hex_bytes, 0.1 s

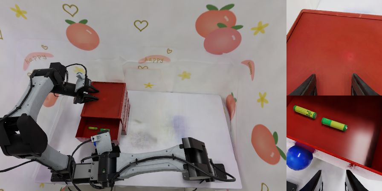R -167 682 172, -24 72 66, 95 2 32, 27. L -239 637 399, 83 55 9, 11 1 -99, 40. Camera 866, -2 85 52, 100 2 0

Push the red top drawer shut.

88684A88B7FC7F57FBB6080080080080080080097F
